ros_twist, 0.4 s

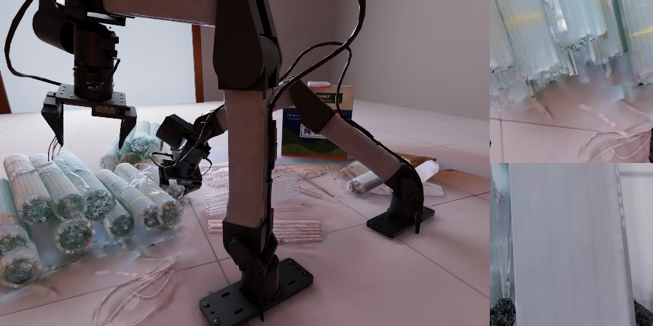R 433 214 24, 49 24 -84, -6 -95 -31, 65. L 271 408 241, 27 15 -95, -17 -96 -20, 93. Camera -311 456 383, 78 -52 -34, -55 -83 0

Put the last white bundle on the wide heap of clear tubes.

right_twist: {linear: {x: 0.000, y: -0.004, z: 0.000}, angular: {x: 0.00, y: 0.00, z: 0.00}}
right_gripper: {position: 0.014}
left_twist: {linear: {x: 0.000, y: 0.000, z: 0.000}, angular: {x: 0.00, y: 0.00, z: 0.00}}
left_gripper: {position: 0.094}
